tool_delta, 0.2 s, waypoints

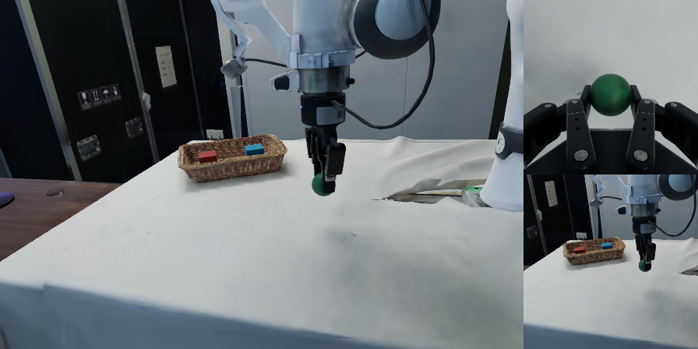R 93 260 575, 0 100 0, -17 0 99, 44. Camera 350, -3 38 93, 100 9 0

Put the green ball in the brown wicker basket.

R513533496500499500460
